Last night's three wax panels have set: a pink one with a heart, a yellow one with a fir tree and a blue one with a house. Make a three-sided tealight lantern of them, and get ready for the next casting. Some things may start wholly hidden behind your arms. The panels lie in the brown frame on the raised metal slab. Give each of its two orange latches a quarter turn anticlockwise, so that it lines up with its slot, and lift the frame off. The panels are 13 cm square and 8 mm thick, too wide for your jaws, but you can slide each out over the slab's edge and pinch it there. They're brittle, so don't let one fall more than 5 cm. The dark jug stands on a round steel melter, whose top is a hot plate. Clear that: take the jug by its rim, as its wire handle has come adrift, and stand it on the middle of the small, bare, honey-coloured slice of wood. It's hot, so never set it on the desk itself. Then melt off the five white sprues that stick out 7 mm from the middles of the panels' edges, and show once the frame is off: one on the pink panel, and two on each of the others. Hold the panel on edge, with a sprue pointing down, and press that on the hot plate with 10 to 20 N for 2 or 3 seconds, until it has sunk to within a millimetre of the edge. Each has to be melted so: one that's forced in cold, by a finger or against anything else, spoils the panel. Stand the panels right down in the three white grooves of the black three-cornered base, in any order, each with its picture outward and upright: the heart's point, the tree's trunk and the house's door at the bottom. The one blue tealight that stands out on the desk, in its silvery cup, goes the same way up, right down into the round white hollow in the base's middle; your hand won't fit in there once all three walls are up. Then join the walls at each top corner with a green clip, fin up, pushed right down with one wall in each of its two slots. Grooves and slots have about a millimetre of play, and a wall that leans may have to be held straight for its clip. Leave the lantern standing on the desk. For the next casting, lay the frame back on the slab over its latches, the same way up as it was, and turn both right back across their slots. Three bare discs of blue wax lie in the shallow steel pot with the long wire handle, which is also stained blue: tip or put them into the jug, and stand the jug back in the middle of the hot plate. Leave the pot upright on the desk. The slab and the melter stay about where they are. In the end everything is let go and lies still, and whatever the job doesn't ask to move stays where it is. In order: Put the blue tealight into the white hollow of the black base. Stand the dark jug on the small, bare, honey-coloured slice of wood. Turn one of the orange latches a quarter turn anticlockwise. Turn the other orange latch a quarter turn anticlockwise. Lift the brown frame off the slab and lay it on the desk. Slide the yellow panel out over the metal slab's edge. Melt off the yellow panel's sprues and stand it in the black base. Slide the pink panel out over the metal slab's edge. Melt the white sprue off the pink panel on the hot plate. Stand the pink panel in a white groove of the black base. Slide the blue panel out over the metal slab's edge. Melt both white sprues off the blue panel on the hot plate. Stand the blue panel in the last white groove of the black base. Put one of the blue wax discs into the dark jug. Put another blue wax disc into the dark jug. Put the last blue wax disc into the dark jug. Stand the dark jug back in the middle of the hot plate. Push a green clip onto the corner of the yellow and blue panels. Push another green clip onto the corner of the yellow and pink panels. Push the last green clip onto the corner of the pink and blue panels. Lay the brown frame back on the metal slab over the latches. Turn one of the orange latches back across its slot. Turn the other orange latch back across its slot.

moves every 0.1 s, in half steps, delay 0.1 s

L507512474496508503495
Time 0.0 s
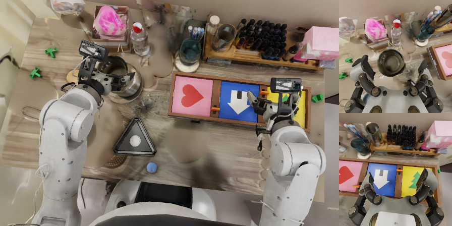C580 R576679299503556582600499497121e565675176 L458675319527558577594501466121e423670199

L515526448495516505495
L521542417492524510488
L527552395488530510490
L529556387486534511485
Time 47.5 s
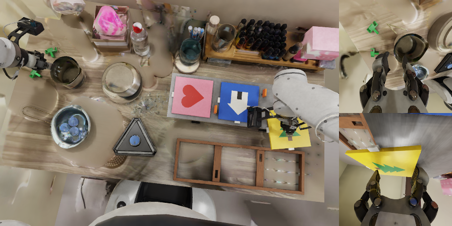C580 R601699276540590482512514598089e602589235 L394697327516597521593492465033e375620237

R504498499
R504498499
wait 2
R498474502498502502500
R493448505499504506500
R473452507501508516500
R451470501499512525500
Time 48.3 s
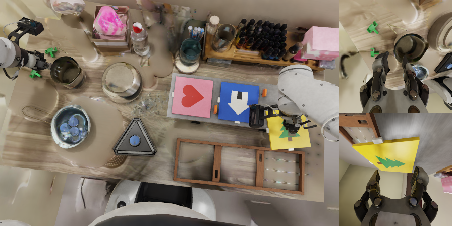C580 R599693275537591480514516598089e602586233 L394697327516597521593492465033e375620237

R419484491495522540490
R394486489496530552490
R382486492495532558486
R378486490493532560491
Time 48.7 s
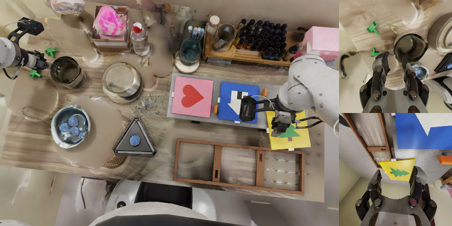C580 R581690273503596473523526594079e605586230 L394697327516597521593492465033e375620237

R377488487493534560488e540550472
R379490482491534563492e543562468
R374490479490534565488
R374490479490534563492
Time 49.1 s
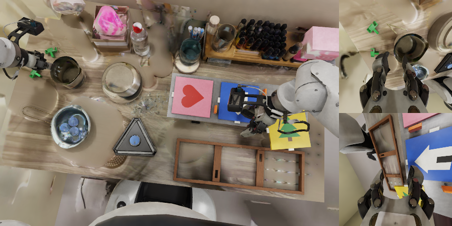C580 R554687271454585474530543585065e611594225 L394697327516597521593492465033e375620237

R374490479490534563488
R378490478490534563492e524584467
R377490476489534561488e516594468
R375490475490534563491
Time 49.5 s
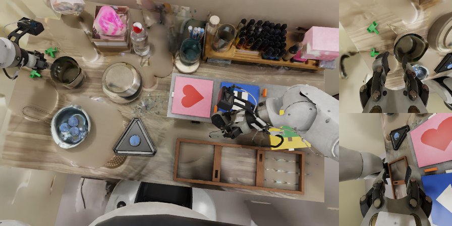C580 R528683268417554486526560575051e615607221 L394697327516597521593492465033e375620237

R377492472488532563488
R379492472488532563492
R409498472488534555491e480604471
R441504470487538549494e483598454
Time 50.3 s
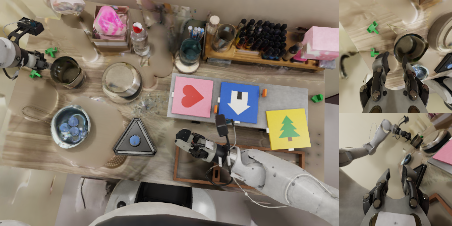C580 R506681262410486540513581557032e614637205 L394697327516597521593492465033e375620237

R626538476480564524500
R625538474480564524500
R625538472480564522500e502514424
R623536473480564524500e495516432
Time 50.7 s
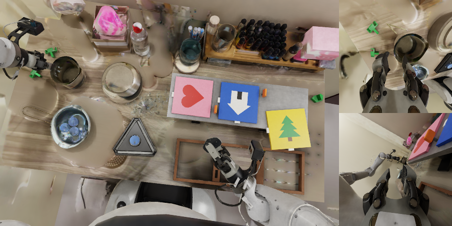C580 R532686260441478578520590539032e617640190 L394697327516597521593492465033e375620237

R625536472482564524500
R621536473482564524500
R623534475482564524500
R617532474482562526500e486514448
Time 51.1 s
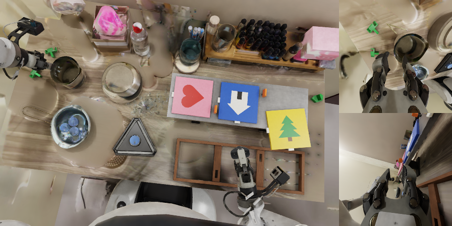C580 R559692255488483598517597519032e615643179 L394697327516597521593492465033e375620237

R614530477484562525500e481514430
R617530474484564525500
R591524477488550521500
R566516481492536514500
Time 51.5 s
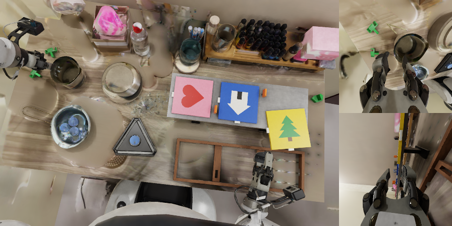C580 R583698252533496594505600503032e612645169 L394697327516597521593492465033e375620237

R535510489495520507500
R509504494498506502500
hold
hold
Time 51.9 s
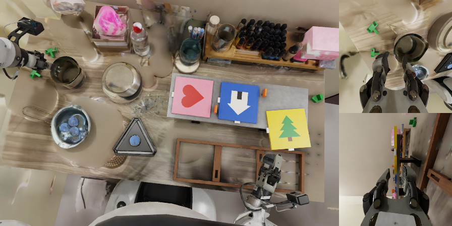C580 R589700250544500590501600500032e611645165 L394697327516597521593492465033e375620237

hold
R510500521
R520500541
R526492554
R529492556e495506493
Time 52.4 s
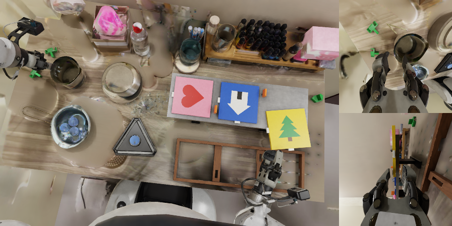C580 R591700255544501590500600499032e611646166 L394697327516597521593492465033e375620237

R529492556e490510488
R531498547
R517500527500502502467
R507496513502500502467
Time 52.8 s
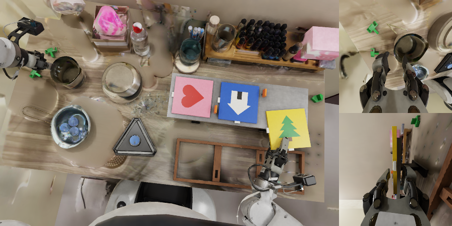C580 R596700264544500590500600500026e610647166 L394697327516597521593492465033e375620237

R498500502500500500480
R500500502500500500492
R500500502500500500492
R500500502500500500492
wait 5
R500470500 L522492490500504490500
R500440500 L547482479500510480500
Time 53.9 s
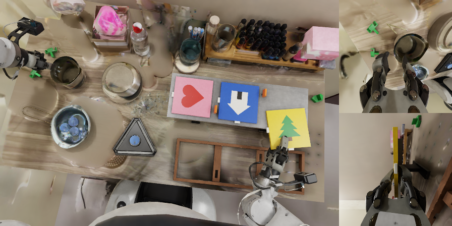C580 R596699265544500590500600500009e611646166 L395697327518596521593491465033e375619237

R494420501502496498492 L577472465502516467500
R488420502504494497492e521460482 L598464457502518459500
R464440505509484492492e504482479 L606462449502520457500
R444462506512476488492 L608462449504520457500
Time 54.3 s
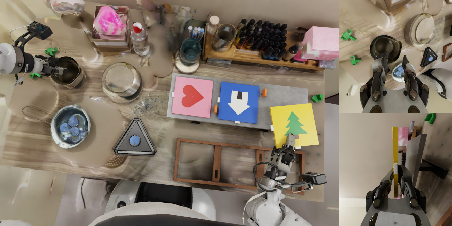C580 R594684267540497591502600502009e615640165 L413691320544588518583468454033e372617233

R412476510515462481492 L610462447502520455500
R387476517520452476492 L610462447502522455500
R378474521523448473492 L610462449502522455500
R374472524525446473492 L610462449502520455500e507536493
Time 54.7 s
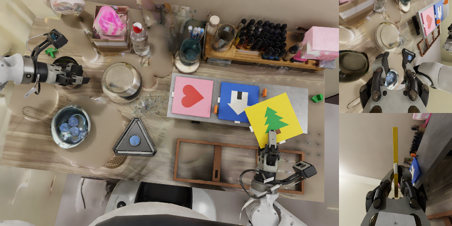C580 R574678269509481598514597517009e613641164 L436682309572568511560445442033e371617229

R373470526527444472492e480534514 L612462448501520453500e513548495
R373470526527444472492e480536522 L614460448503522451500
R379468525528448474492 L612460448503522453500
R377466525528446474492 L614458448501520453500
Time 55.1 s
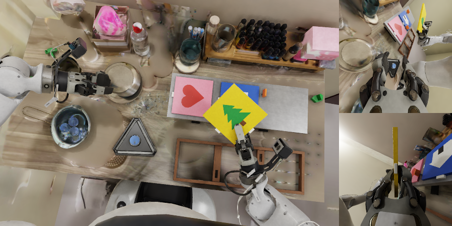C580 R546673273464467587521588542009e610648169 L459674299592540499529431433033e374626229

R377466527526446475492 L612460448502520455500
R381464527526448475492 L610460449502522455500e556584506
R406466522523460481492 L588468461501518463500e556578504
R430472519518470488492 L566474473501510471500
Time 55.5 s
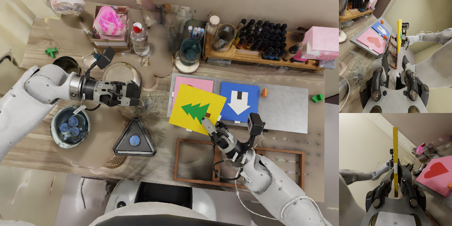C580 R521668277429465561516576563009e607653181 L481665288598509485496429430033e382639231

R465486511509486494492 L531486490499504486500
R491490506 L509496496
hold
R500496498
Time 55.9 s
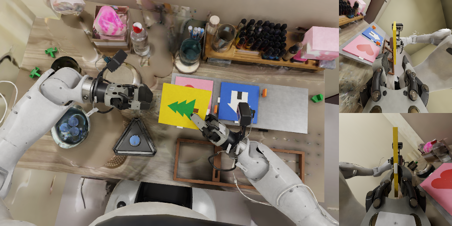C580 R515666279422465552513571569009e605655187 L487663286598500482487429431033e387645232

R500496498
hold
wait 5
L518502497
L535502493
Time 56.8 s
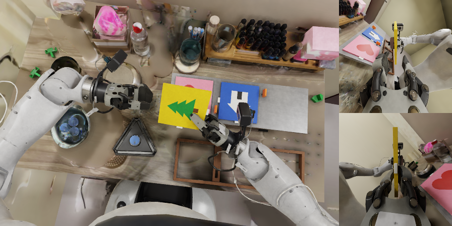C580 R514666279422464551513571569009e605655187 L488663286598500482488429431033e387645232

L547500489
L545498490
L545498490e531534490
L545498490e535536489
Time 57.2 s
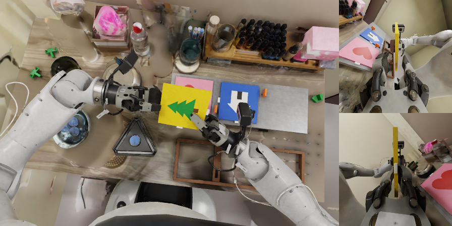C580 R514666279422465551513571569009e605655187 L496663285598501482488429431033e391649232

L545496490
L543498490
L527498493502500500466
L509500496502500500467
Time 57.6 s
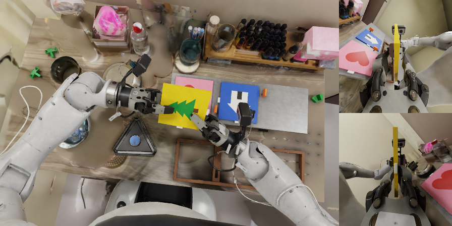C580 R515666279422465551513571569009e605655187 L504663283598500482487429431027e396654231

L502500500500500500479
L500500500500500500492
L500500500500500500492
L500500500500500500492
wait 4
R500500502500500500526
R500500502500500500526
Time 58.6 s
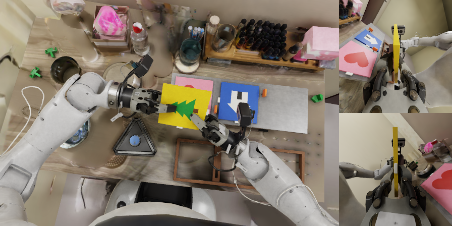C580 R514666279422464551513571569011e605655187 L505663282598500482487429430008e397654231

R500500500500500500521
R500500500500500500506
hold
hold
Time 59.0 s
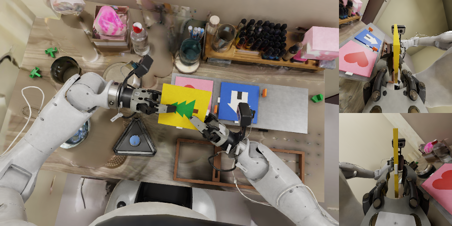C580 R515665279422464551513571569034e606655187 L505663282598500482487429430008e397654231

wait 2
R526512485
R553524468
R568538461
R568540459
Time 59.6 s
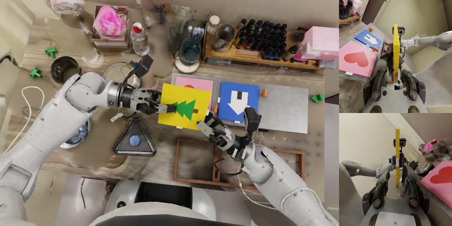C580 R521667274422463551512571570034e608653184 L505663282598500482487429430008e396654230

R540526476 L478508512509488502492
R515514493 L456516525518478507492
L419528536529464511492
L399532546537454513492e463500401
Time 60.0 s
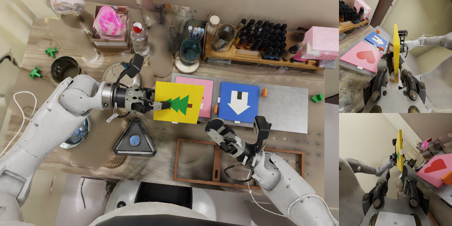C580 R527671270422464551513571569034e610650181 L499665287600504494498436423008e393654224

L385540548540448517492e478506386
L383540551539446515492
Re506492509 L381540551539446515492
Re506492511 L379540551539446513492
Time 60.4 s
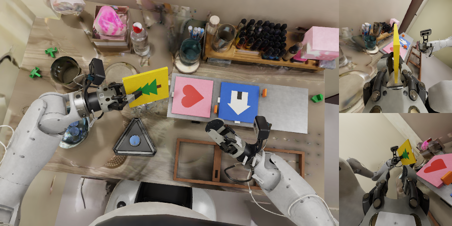C580 R528671270422464552513571569034e610650181 L476673299593512534536464414008e390655204

L383536551539446513492e533514425
L385538550539446513492e528510446
L413540535529460511492
L437544524520472508492
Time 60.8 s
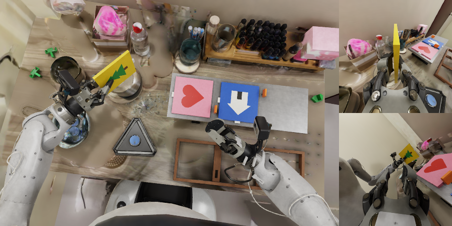C580 R528671270422464551513571569034e611649182 L453680310573504568569493428008e397658191

L466550515511486504492
L485560507504494501492
L498540502
Re505494507 L502514500
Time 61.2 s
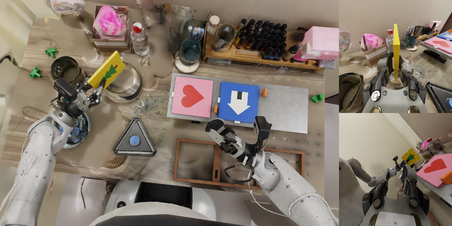C580 R528671270422464551513571569034e611649182 L446690312565501576576500435008e400661190

Re505494507
hold
hold
hold
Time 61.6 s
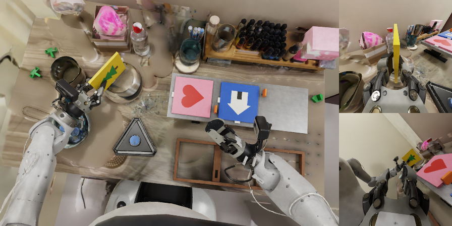C580 R528671270422464551513571569034e611648183 L446691312565501576576500435008e401661191

L502504500
L500512500
L500514500
L500510500
L500506500
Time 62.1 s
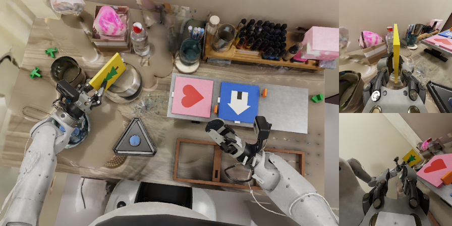C580 R528671270422464551513571569034e611648183 L446692312565500576576500435008e401661191

L500506500
L500508500
L500508500
L500510500
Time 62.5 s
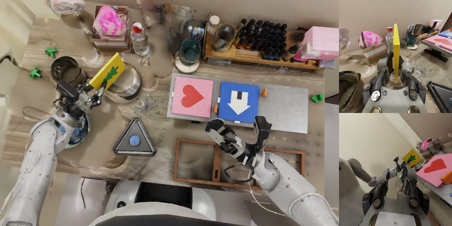C580 R528671270422464551513571569034e611648183 L446692312565500576576500435008e401661192

L500510498
L500510498
L500510498
L500512498
L500512498
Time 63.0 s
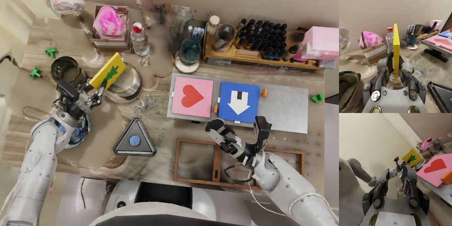C580 R528671270422464551513571569034e611648183 L446692312565499576576500435008e401661192

L500512498
L500514498
L500514498
L499514496
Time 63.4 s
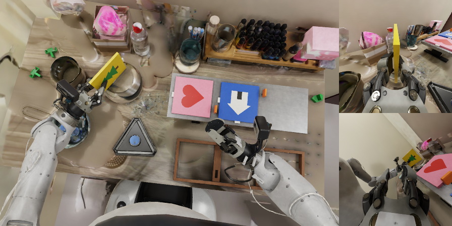C580 R528671270422464551513571569034e611648183 L446692313565499576576500435008e401661192

L499514496
L499514496
L499514496
L499516496
L500514498
L500514498
L500514498
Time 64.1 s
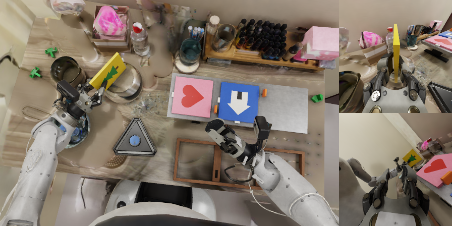C580 R528671270422464551513571569034e611648183 L446693313565499576576500435008e401661192

L499514496
L499514496
L499514496
L499514496
L499514496
L499514496
L500514498
L500514498
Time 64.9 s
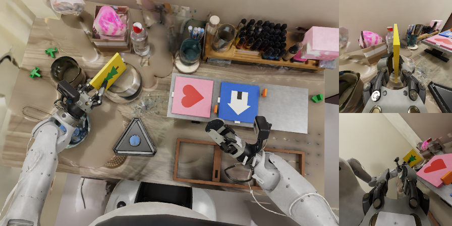C580 R528671270422464551513571569034e611648183 L446693313565499576576500435008e401662193

L499514496
L499512496
L499512496
L499512496
L499512496
L499510496
L499510496
L499510496
L499510496
L499510496
L500510498
L500508498
L500508498
L500510498
L500510498
L500508498
L500508498
L500510498
L500510498
L500508498
L500508498
L500508498
L500508498496502503492
L500508498
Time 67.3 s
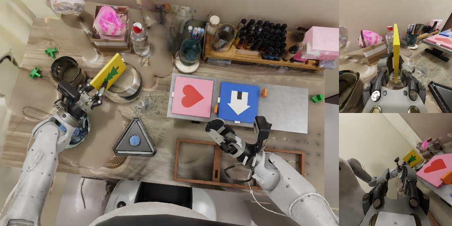C580 R528671270422464551513571569034e611648183 L446694313565499576576500435008e401662193

L502508498
L502508498496500503492
L502508498
L500508498494500503492
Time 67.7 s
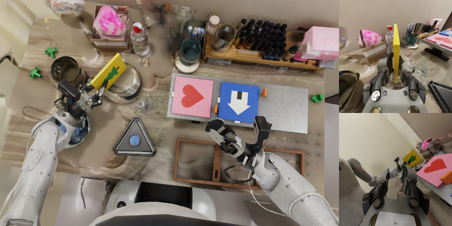C580 R528671270422464551513571569034e611648183 L446694313566500575575501434008e401661193

L500508498
L500504498
L500502498
L502500498
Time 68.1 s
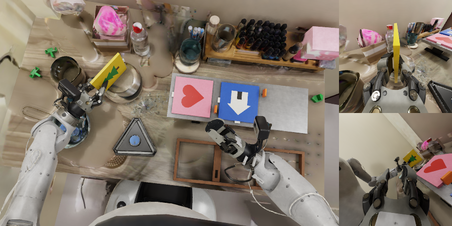C580 R528671270422464551513571569034e611648183 L446694313565502576576500434008e401661192

L502498498
L500496498
L500492498
L500490498
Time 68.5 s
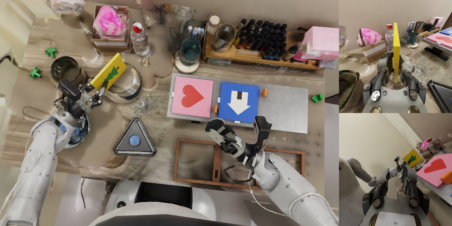C580 R528671270422464551513571569034e611648183 L446694313565503576576500434008e401661192

L500488500
L500462502
L500436502
L503430504500506508492
